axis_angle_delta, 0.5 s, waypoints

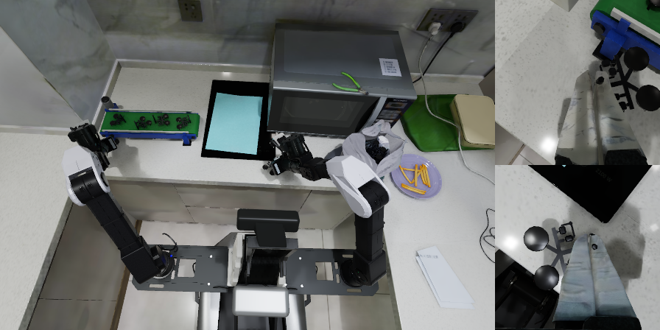R 383 -62 83, 53 36 -77, 56 -83 0, 4. L 414 605 98, 66 40 -64, 52 -85 0, 4. Camera -105 49 970, 46 0 -89, 3 -100 2

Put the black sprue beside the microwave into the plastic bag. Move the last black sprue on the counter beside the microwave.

right position: 0.6 -10.8 8.2; rotation: -0.07 -0.01 -1.00 12.2; gripper: 0.0
left position: -1.1 -18.7 -0.9; rotation: 0.02 0.01 -1.00 24.7; gripper: 0.0
